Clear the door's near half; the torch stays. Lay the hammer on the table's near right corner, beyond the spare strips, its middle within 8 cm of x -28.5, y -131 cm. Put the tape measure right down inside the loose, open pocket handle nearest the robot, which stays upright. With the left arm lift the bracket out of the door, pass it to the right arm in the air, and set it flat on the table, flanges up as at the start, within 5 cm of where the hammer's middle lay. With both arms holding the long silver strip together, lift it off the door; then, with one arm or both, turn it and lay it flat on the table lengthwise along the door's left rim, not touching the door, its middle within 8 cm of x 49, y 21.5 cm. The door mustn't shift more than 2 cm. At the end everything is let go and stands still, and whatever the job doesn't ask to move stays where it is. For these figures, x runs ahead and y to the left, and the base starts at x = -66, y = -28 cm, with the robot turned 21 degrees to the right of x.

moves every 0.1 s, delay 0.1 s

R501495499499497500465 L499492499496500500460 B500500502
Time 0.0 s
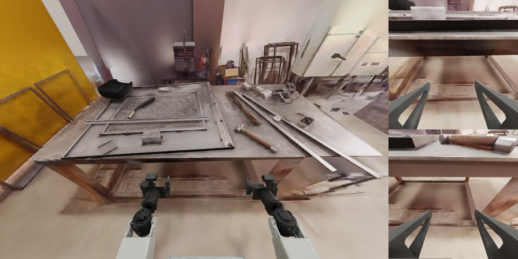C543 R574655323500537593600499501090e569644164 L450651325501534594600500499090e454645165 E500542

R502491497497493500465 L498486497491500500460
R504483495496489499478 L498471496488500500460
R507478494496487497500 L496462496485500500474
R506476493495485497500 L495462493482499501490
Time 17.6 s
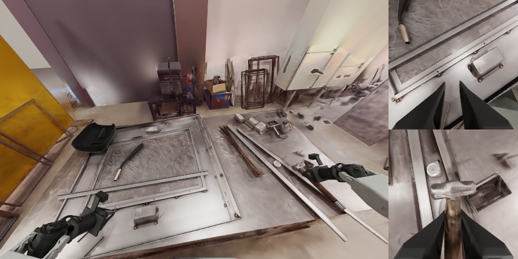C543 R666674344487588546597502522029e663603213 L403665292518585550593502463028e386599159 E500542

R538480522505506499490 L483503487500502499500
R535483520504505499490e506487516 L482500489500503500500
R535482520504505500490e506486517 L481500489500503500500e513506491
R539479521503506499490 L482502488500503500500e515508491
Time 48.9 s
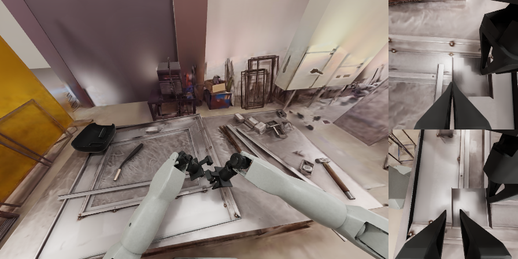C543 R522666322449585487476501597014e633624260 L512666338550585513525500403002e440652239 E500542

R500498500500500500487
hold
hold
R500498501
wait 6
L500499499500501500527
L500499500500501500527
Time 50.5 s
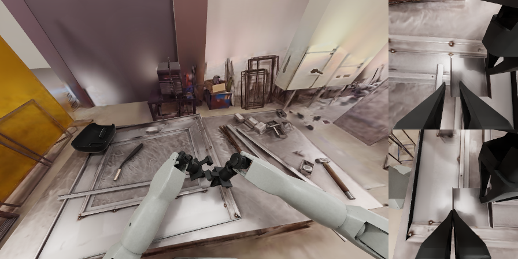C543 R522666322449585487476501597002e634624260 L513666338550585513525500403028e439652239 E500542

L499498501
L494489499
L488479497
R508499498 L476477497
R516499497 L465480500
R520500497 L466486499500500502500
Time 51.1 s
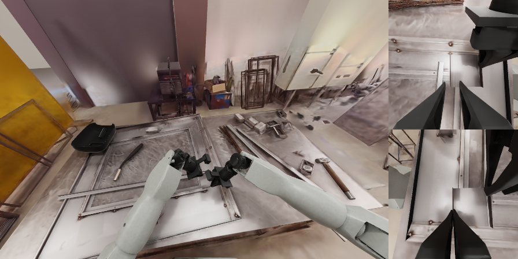C543 R524666322449585487476500597002e635623258 L505658338551585513525500403028e434650239 E500542

R529501495 L467495497e469489497
R534501493 L466501497e468489493
R535501492 L463504498500501502500
R537502493 L460506499
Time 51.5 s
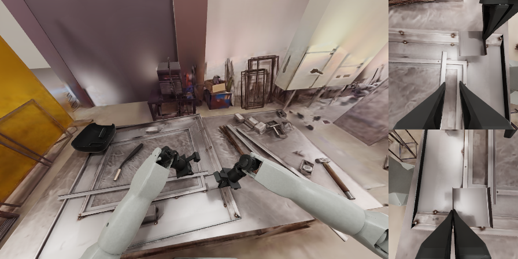C543 R536667320449585487476501597002e643619253 L492656337550586513524501403028e423647238 E500542

R536501492 L463506498
R534501492 L466506497499501501500e471487490
R536502493 L464506497e466483491
R537501493 L459505498
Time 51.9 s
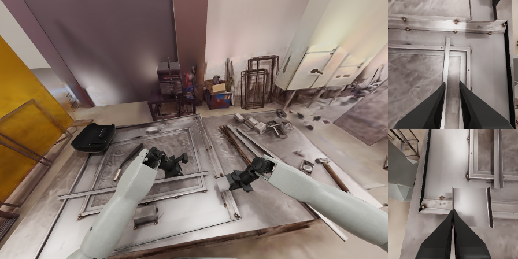C543 R549668317449585487476501597002e651613246 L480659336551586510521499402028e415644234 E500542

R535501493 L461504500500500502500
R536501492 L464506498
R536501492 L465507496499502500500e470481490
R535501492 L465506496e467478491
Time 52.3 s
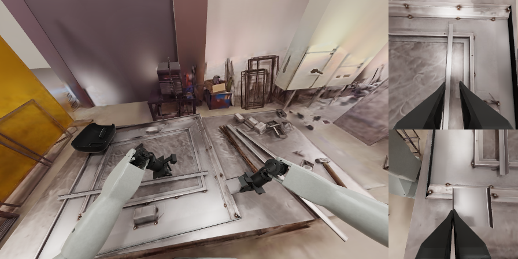C543 R561668315449585487476500597002e658606240 L467660337550586511521500402028e406640232 E500542

R536501493 L457505499
R537501493e515480481 L457504500500500503500
R536501493e513480482 L464505498
R536504491 L467506496e476480492
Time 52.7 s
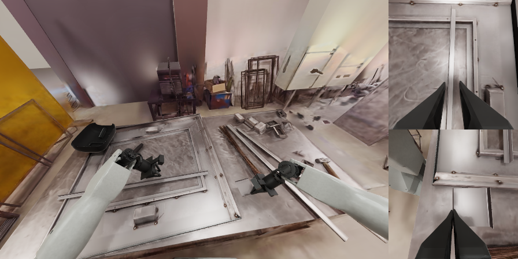C543 R574668313449585488475499597002e664599234 L452661337548587511520501402028e396633228 E500542

R536505489 L464506496499501501500e474477492
R535503492 L459505498
R535506494 L459503500
R534511494 L463504498500501501500
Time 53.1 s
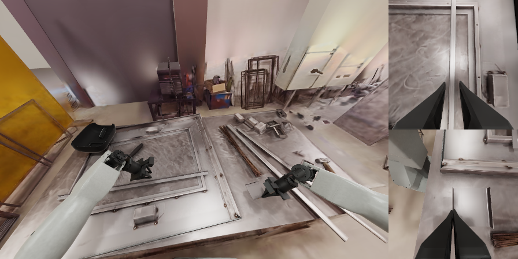C543 R589670310449585487475500597002e669590228 L436663337548587511519501402028e388626225 E500542

R531514493 L467506496e482480494
R519521495 L464506495e480478495
R508527498 L460503497499501502500
R500529499 L463503499
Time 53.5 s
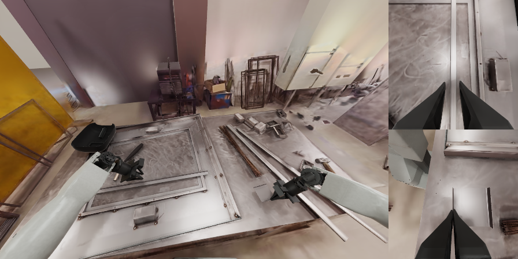C543 R599678309450586487476501597002e670588226 L423666335548587509517501402028e383621223 E500542

R495519499 L479502499
R496509499 L484501498
R498504501 L485501498e490486498
R500503502 L483502498e489484499
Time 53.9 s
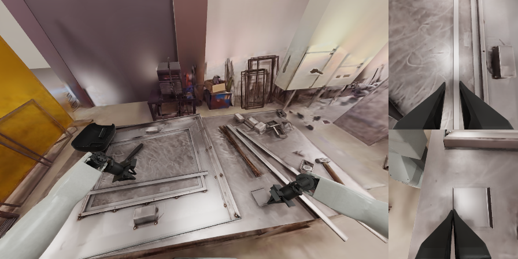C543 R597685307449585486476502597002e668593226 L417666335548587509517501401028e381619223 E500542

R501503502 L481500499
R499502501 L486499499
R498502501 L491500499
R498502500 L492501499
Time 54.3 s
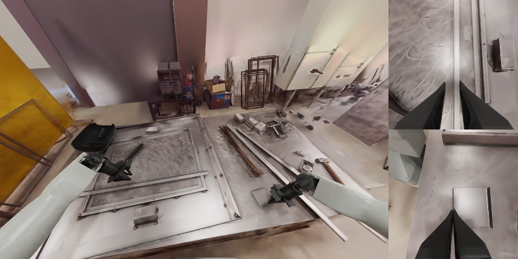C543 R598686308450585486476501597002e668593226 L411667335547588508517500401028e378615223 E500542

R499502500 L491500499
R499502500 L491499500500501501500e493489501
L492499500e493489501
L494498500
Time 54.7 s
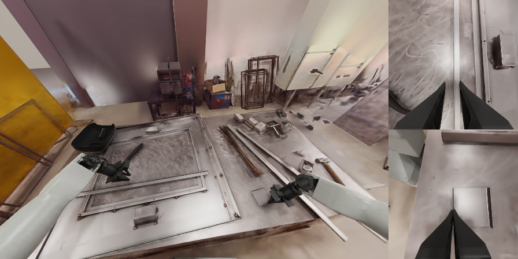C543 R598687308450585487476501597002e667594226 L408669334547588507516499401028e377614222 E500542

R498499501 L497498500
R498499501
hold
L500498500
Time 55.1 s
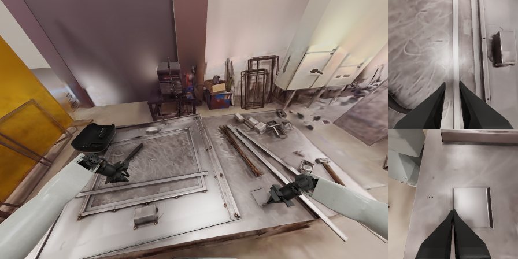C543 R598687308449585487476501597002e667594226 L408669334547588507516499401028e376613222 E500542

L499498501
L499498501
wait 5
R500499500500500500527
R501498500500500500527
R500499500500500500520
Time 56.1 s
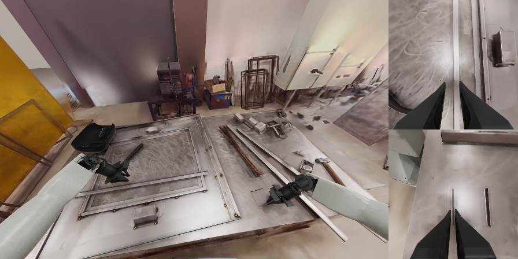C543 R598687308449585487476501597026e667594226 L408669334547588507516500401028e376613222 E500542

hold
hold
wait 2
R500487500
R500475500
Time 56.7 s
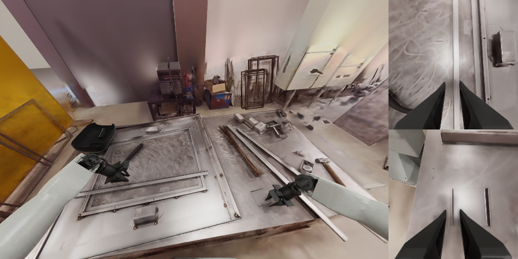C543 R597687308449585487476501597028e667593226 L408669334547588507516500401028e376613222 E500542

R492460502
R489450507
R477461511
R469476512
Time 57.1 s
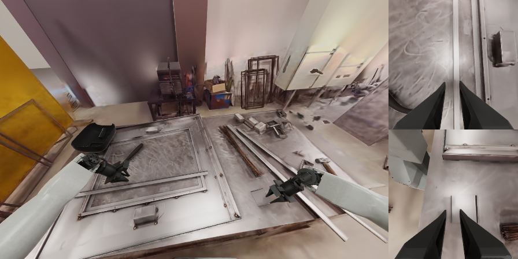C543 R593671310450586488477500597028e669590228 L408669334547588507516500401028e376613222 E500542

R466487509
R463494508500500501500
R462495510
R463496512500500500500
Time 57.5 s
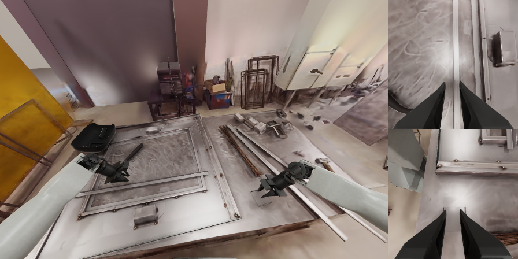C543 R582669314450586488477501597028e666596232 L408669334547588507516500401028e376613222 E500542

R462495513
R462496513500500500500
R464496512e478526516
R463495513500501500500e477526516
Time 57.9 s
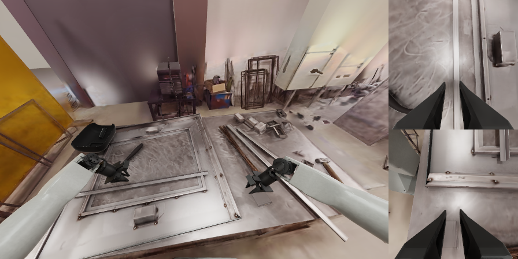C543 R568669318450586488478501597028e659606238 L408669334547588507516500401028e376613222 E500542

R462497512
R463498510
R463495512
R464495514
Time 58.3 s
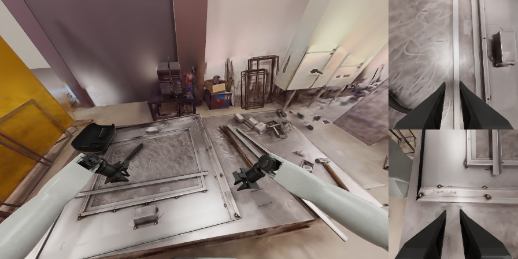C543 R554669322451586488479501598028e650615245 L408669334547588507516500401028e376613222 E500542

R465495514501501500500
R464496512
R463496512
R464496513
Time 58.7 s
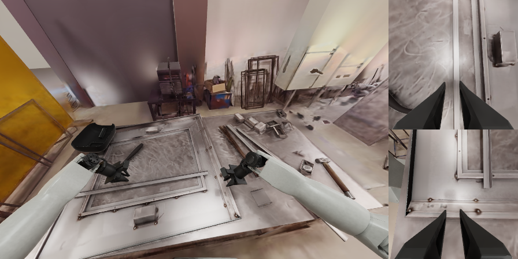C543 R539669328451587490480500598028e639622254 L408669334547588507516500401028e376613222 E500542

R463495513
R463495512500501500500
R465496511
R464495512
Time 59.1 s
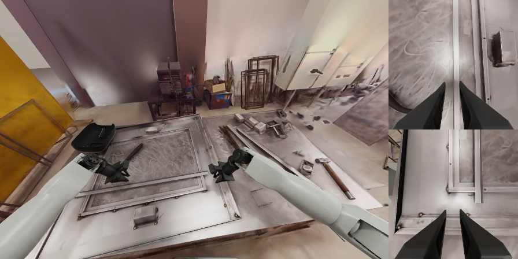C543 R525669333451587490481500598028e629626262 L408669334547588507516500401028e376613222 E500542

R464496513
R464495513500500499500
R463495511
R463495512e466506516
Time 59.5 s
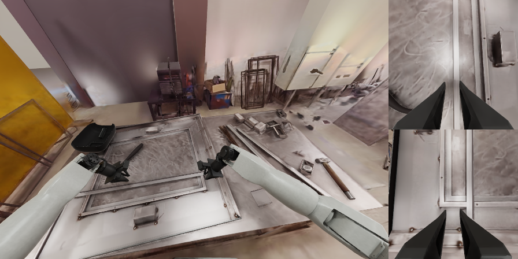C543 R511669337452587490481501598028e617629269 L408669334547588507516500401028e376613222 E500542

R465495512500501500500e467506514
R463496510
R463496510
R467495512
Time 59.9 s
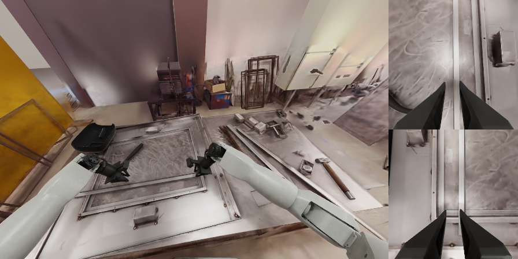C543 R498669341452587490482501598028e606631275 L408669334547588507516500401028e376613222 E500542

R478495508
R483496507501501500500
R485498506
R486499506
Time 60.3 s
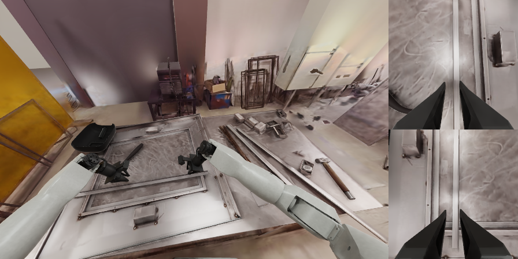C543 R490669344452587491483500598028e598631279 L408669334547588507516500401028e376613222 E500542

R486497505
R487496504
R490497503
R493498504
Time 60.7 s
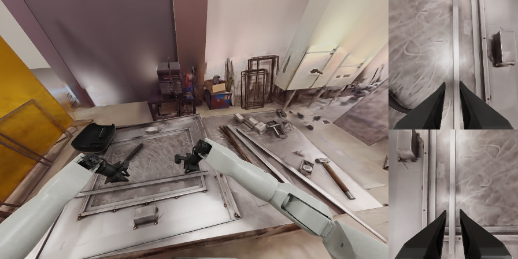C543 R485668346452587491482500598028e594631280 L408669334547588507516500401028e376613222 E500542

R494499503
R493498503e489502500
R493497503e489502500
R494497500
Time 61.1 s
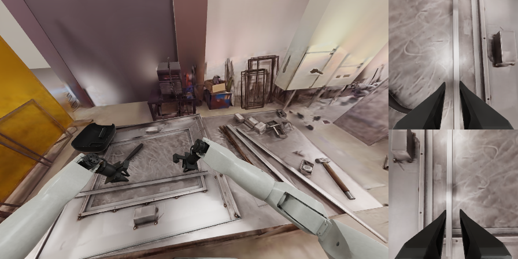C543 R483668349452588493483499599028e591631281 L408669334547588507516500401028e376613222 E500542

R498500497
R501500498
R501500498
hold
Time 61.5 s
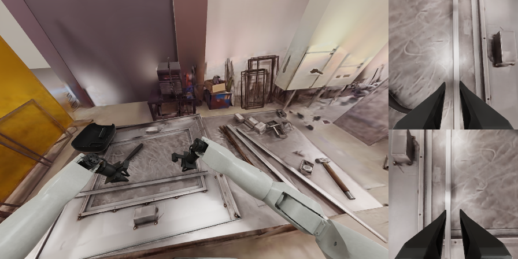C543 R482668348452587493483499599028e589632281 L408669334547588507516500401028e376613222 E500542

hold
R496508497500500499500 L506508500
R491517495 L511518500500499499500
R487523494 L514523500
R485521493 L515522500
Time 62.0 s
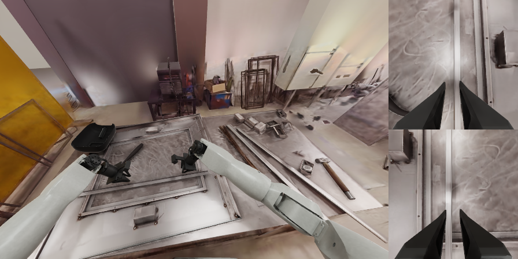C543 R480674346453588492483500599028e588633280 L410673335547588508517500401028e377615223 E500542

R488516495500500500500 L512517501
R491511498 L509511503
R493508500 L506509503
R494506501 L506507501
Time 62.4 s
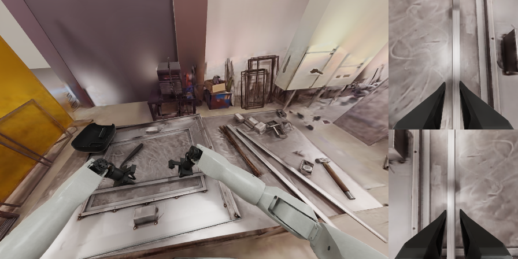C543 R477680345453588491483501599028e584635278 L413679335547588508517500401028e380618223 E500542

R495504500 L506507500
R495504500 L505506500
R495505500e491503495 L505506501
R495506500e490503495 L505506501
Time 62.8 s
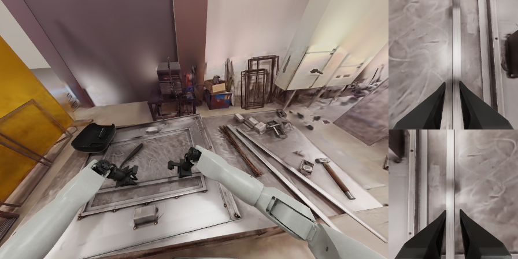C543 R476682345454588492483500599028e582636277 L415682335547588508517500401028e382620223 E500542

R493505498 L505506501
R495501499 L504504501
R498499500 L502501501
hold
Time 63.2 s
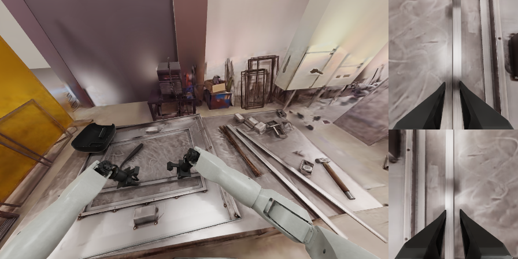C543 R474683345453588492483500599028e580637276 L416684335548588508517500401028e382621224 E500542

hold
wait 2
R499499500500500500473 L501499500500500500472
R500499500500500500473 L501499500500500500472
R500499501500501500486 L500499499500500500486
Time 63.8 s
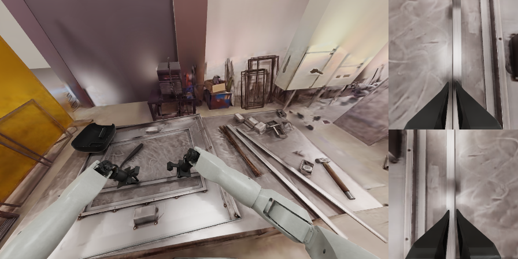C543 R474683345453588493484500599002e580637276 L416684335548588508517499401002e383621224 E500542

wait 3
R500496500 L500495501
R500492499 L500491501
R500483499 L500483500
R500474501 L500475500
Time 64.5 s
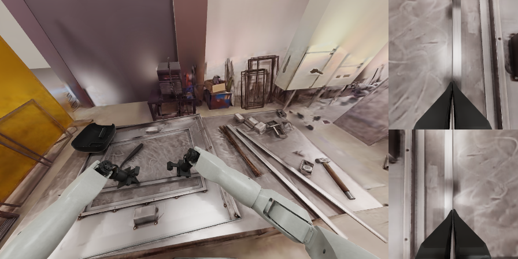C543 R474683344453588492484501599002e581637277 L416683335547588508517499401002e382620224 E500542

R499465501 L500464501
R498458503 L499457503
R499456503 L499455503
R499457503 L500457502
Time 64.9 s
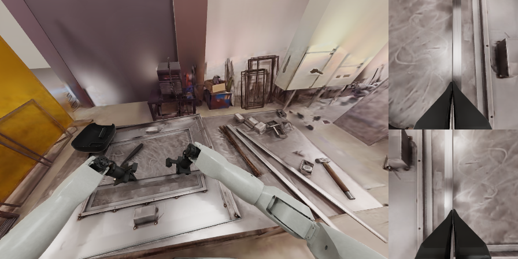C543 R474670344454588492484501599002e582634279 L416670334547588507517499401002e379616223 E500542

R499472502 L500472501
R499486501e498498501 L500487501
R500495500e497501498 L500496499
R499498499 L500497499
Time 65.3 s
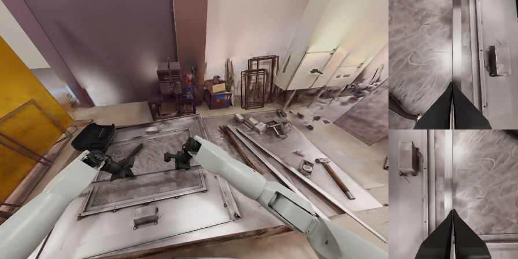C543 R474663345453588492484501599002e583632282 L416664335547588508517500401002e377613223 E500542

R499497500 L499496500
R499495501 L499495501
R500496501 L499496501
R499497500 L500496501
R499497500 L500496501
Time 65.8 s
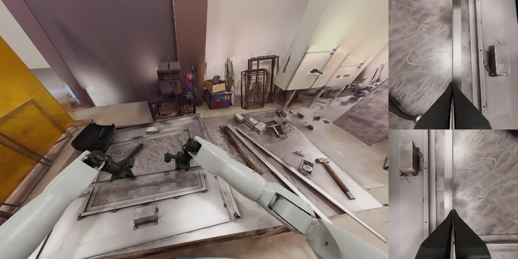C543 R474664344453588492484501599002e583633281 L416664335547588507517499401002e377613223 E500542

R500498500 L500497500
R500498500 L500497500
L500498500
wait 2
R500499500500500500527
R500499500500500499527
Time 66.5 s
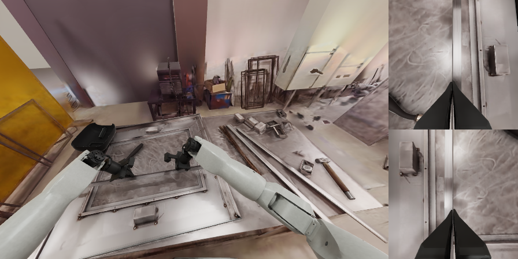C543 R474663345453588492484501599008e583633281 L416664335547588507517499401002e377613223 E500542

R500499500500499499520
hold
hold
hold
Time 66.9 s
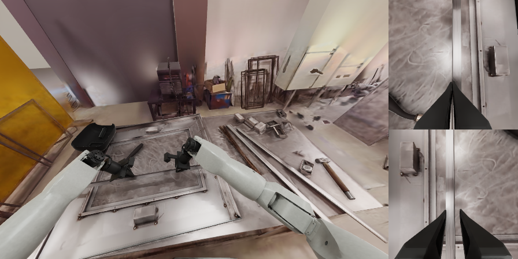C543 R474663344454588492484501599028e583632282 L416663335547588508517499402002e377613223 E500542

hold
R506489501
R511478502
R517470499 L493494500500497500499
R523467497 L485489500500493500499
R522475496 L484488500500493500499
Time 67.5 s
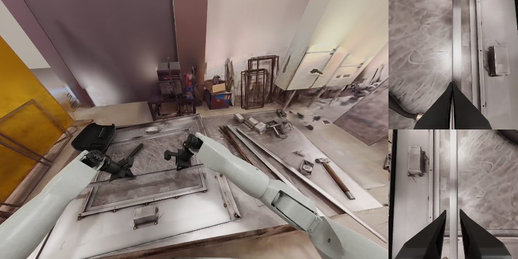C543 R477655343454588491482501598028e586630283 L415662335548587509520499402002e376613222 E500542

R517485487e518500493 L478485499500492501499
R514490478e518504488 L474482498499489500499e489483488
R512493472 L471480498499488500499e489483488
R513496471 L468483497499488501499
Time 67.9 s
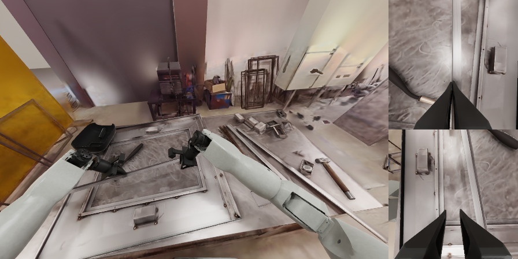C543 R483647336453588492482499598028e594630281 L404655335546587517535499406002e373609218 E500542

R515496474 L467485497499487501499
R515496476 L470488496499488500499
R511497481 L469492496499488500499
R508498487 L466493498499487500499
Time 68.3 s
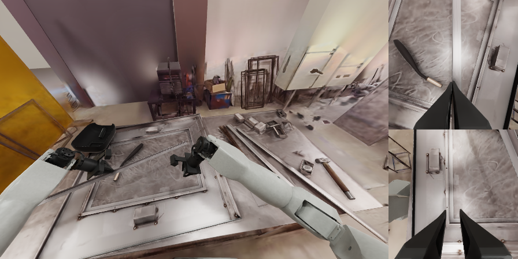C543 R487645327453588492482500598028e600631278 L391649335542587525551500414002e371606214 E500542

R506498491 L467495498499488500499
R506499491 L467497498499488500499
R506499490 L466499498500487500499
R506499490 L466501498500487499499
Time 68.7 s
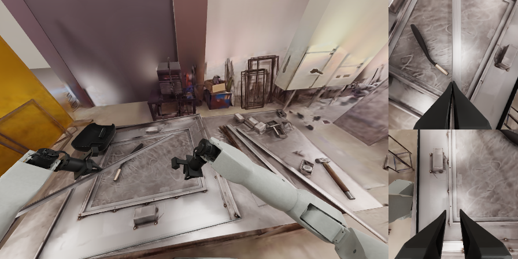C543 R489644324453588492483500598028e602631276 L376646335536588532565501424002e371606211 E500542

R505499494 L466502497499488499499
R503500498 L465502497499488500499
L465500499500488500499
L464499499500487500499
